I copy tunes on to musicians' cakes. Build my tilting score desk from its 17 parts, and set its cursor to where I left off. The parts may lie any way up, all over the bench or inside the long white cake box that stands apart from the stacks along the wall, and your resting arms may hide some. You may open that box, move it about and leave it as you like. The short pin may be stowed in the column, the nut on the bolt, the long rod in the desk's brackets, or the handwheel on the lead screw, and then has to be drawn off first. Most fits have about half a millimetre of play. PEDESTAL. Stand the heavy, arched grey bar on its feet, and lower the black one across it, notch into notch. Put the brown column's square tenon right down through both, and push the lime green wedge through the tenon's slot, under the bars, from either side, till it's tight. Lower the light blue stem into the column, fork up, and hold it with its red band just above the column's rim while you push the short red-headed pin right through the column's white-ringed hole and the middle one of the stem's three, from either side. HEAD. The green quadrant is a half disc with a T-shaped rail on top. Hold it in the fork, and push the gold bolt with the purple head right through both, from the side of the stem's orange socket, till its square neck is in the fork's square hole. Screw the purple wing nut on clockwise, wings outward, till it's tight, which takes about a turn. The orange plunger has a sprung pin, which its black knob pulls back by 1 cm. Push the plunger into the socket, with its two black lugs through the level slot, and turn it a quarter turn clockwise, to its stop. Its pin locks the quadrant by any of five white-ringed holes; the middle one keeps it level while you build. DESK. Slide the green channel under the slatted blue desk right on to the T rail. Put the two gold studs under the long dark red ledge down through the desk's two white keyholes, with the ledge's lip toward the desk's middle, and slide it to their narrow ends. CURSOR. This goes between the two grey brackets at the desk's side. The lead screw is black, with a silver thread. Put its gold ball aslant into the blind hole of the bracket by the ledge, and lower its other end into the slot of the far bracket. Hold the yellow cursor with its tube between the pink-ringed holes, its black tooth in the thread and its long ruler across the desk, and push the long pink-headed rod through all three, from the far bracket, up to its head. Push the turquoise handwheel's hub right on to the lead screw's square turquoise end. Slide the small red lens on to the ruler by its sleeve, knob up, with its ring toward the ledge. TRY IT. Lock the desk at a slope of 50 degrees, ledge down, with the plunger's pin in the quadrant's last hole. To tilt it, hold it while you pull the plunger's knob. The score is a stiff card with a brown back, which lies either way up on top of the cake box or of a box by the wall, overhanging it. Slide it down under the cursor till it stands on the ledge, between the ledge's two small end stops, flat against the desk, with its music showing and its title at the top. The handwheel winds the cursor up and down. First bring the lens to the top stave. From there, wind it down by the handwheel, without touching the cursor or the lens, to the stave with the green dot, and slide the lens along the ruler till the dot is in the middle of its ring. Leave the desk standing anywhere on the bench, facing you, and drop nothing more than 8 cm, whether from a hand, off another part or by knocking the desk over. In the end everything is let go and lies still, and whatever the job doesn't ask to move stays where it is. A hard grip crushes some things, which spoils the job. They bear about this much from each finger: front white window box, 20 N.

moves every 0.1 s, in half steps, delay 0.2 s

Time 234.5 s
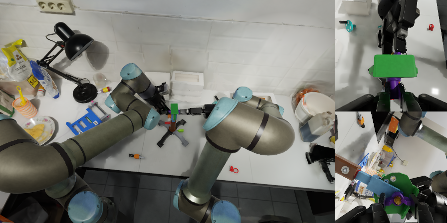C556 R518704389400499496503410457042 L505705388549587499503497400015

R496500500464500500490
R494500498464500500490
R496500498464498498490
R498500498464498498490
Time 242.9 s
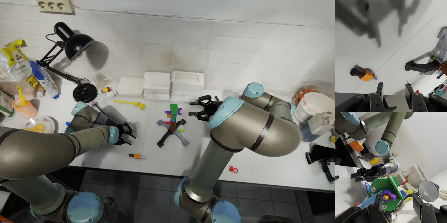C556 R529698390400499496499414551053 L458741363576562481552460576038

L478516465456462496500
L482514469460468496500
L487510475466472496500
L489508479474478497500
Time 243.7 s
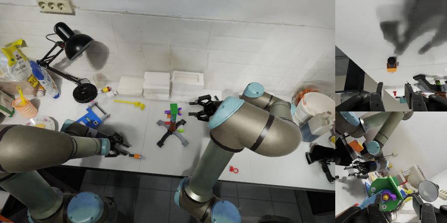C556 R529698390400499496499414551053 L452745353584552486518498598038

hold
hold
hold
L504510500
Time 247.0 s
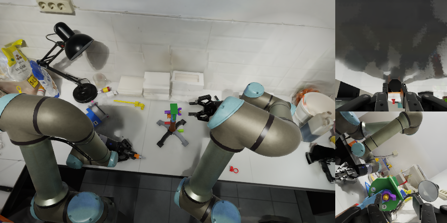C556 R529698390400499496499414551053 L461759351584552486517500599022

L500480500
L500448500
L500424500
L500406500
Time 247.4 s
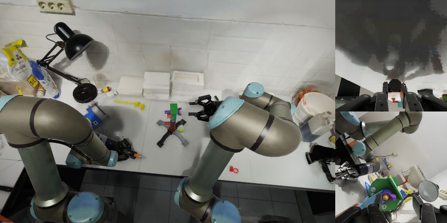C556 R529698390400499496499414551053 L461755351584552485517500599022

L500406500
L500406500
L500406500
L500440502
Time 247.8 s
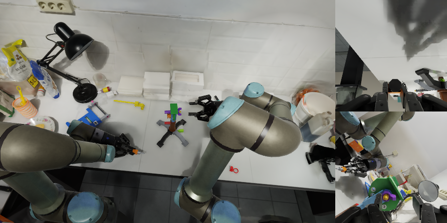C556 R529698390400499496499414551053 L461738351584552485517500599022

L500474502
hold
hold
hold
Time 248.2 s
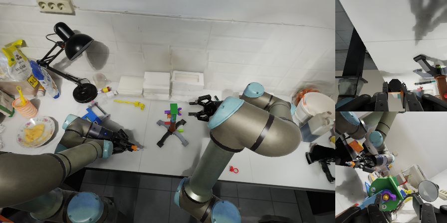C556 R529698390400499496499414551053 L461730351584552486517500599022

L502498500500502498490
L506494502500504496490
L510484505498506490490
L514474509497508484490
L517464515499510478490
L519456521501508474490
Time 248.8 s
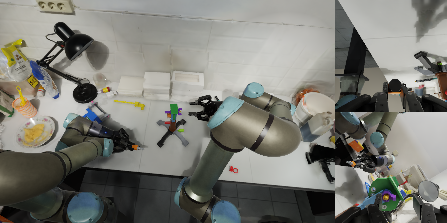C556 R529698390400499496499414551053 L463728352586547482520500598022

L522450531501506470490
L520442539500504468490
L519438551502500466490
L515434561504494464490
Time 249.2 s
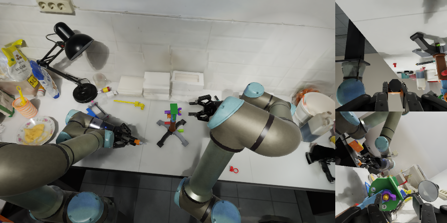C556 R529698390400499496499414551053 L467719357593531478525495597022

L514436571504488464490
L508438582506484468490
L504444588507480472490
L501450592507476476490
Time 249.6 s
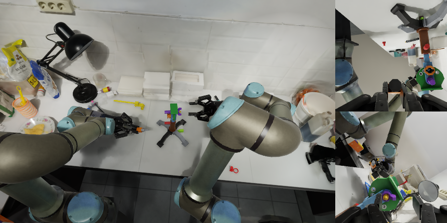C556 R529698390400499496499414551053 L469707370598510484517488598022

L497458592507474480490
L492466590507474484490
L488476585507474490490
L488484575506476494490
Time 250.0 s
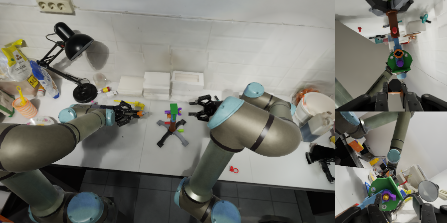C556 R529698390400499496499414551053 L469698387600496500499482598022

L489490561504480496490
L490494545502484498490
L493496526502490500490
L497498512
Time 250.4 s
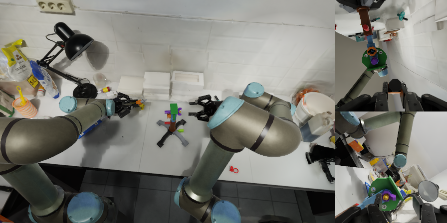C556 R529698390400499496499414551053 L467696399599493513485480597022

hold
hold
hold
hold
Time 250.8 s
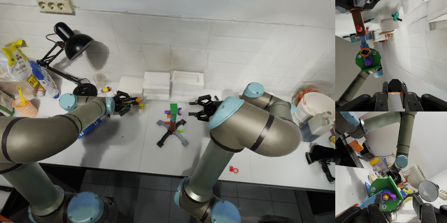C556 R529698390400499496499414551053 L467696400599493515484479596022

L500502502
L504502502
L508504504496498500490
L514504505494498502490
L518508509492496502490
L523510511492496504490
L524514509492496504490
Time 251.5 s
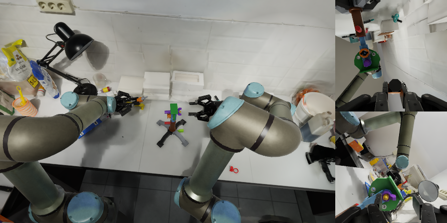C556 R529698390400499496499414551053 L469696401598494517482482597022

L526514509490496508490
L528518505491496510490
L530520505489496515490
L532524498489496517490
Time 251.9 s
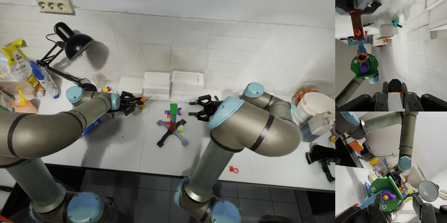C556 R529698390400499496499414551053 L474699403598500520480487597022

L532526496489498519490
L529526489489500521490
L527526485489502523490
L527526479489502525490
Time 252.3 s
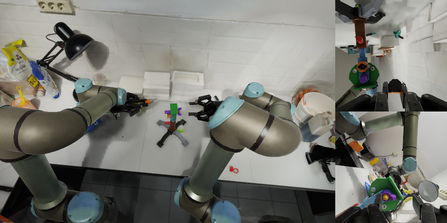C556 R529698390400499496499414551053 L479704402597513521480492598022

L525526475491504524490
L521524471491508524490
L516520469491510524490
L514516467491512524490
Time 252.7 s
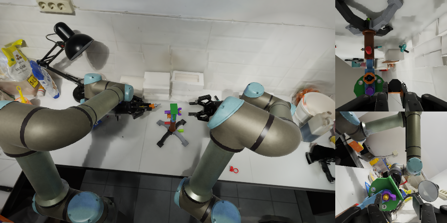C556 R529698390400499496499414551053 L484709398594529517483495598022

L510514465491512522490
L508510468493512520490
L505508472495510516490
L505504476497508512490
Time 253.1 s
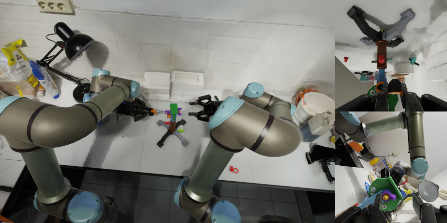C556 R529698390400499496499414551053 L485711392590543508491499600022

L503504482497506510490
L503502488496504506490
L500500494
hold
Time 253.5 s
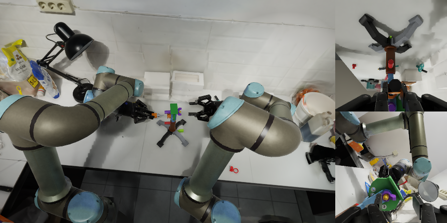C556 R529698390400499496499414551053 L486712388587550504496501600022

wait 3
L502500500
L504500500
L506500500
L506500500
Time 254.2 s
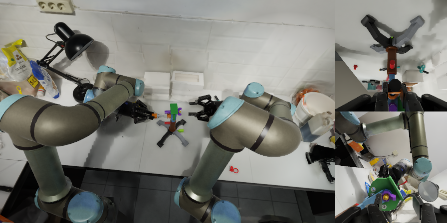C556 R529698390400499496499414551053 L486712388587550503496501600022

L506500500
L506498500
L506498500
L504500500
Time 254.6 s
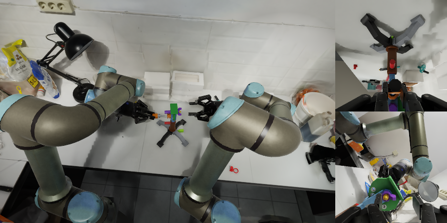C556 R529698390400499496499414551053 L487712388587550503496501600022

L504500502
L506500500
L506500500
L506498500
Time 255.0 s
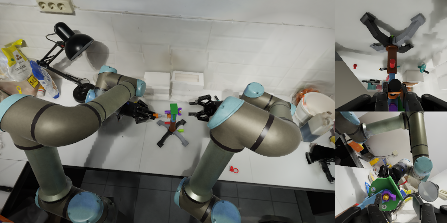C556 R529698390400499496499414551053 L488712388587550503496501600022

L506498500
L506498502
L506500502
L504500502
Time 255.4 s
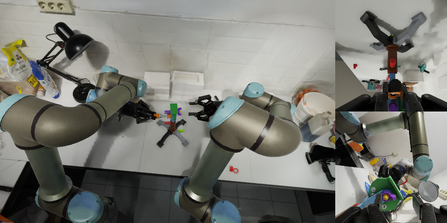C556 R529698390400499496499414551053 L489712388587550503496501600022

L506500500
L504500500
L506500500
L506500500
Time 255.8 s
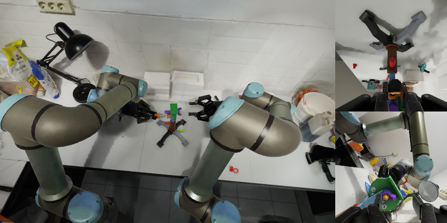C556 R529698390400499496499414551053 L490712388587550503496501600022

L506500500
L506498500
L506498500
L504498500
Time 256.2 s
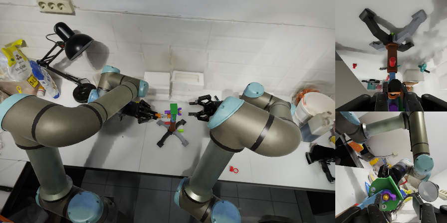C556 R529698390400499496499414551053 L491712388587550503496501600022

L504500502
L504500502
L506500502
L506500500
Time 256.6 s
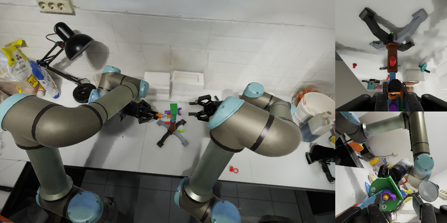C556 R529698390400499496499414551053 L492712388587550503496501600022

L506498500
L506498500
L506498500
L506500502
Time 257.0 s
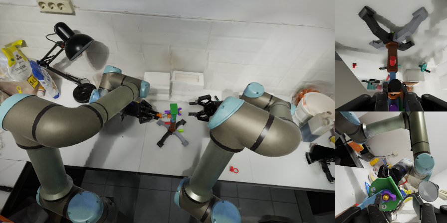C556 R529698390400499496499414551053 L493712388587550503496501600022

L504500502
L504500502
L506500500
L506500500
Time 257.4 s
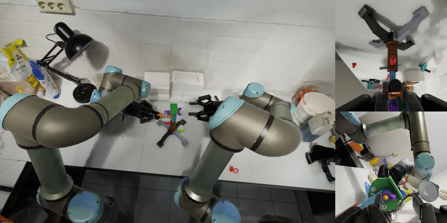C556 R529698390400499496499414551053 L493712388587550503496501600022

L506498500
L504498500
L506498502
L506500502
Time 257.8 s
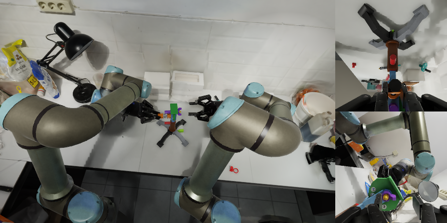C556 R529698390400499496499414551053 L494712388587550503496501600022

L506500502
L506500500
L506500500
L506500500
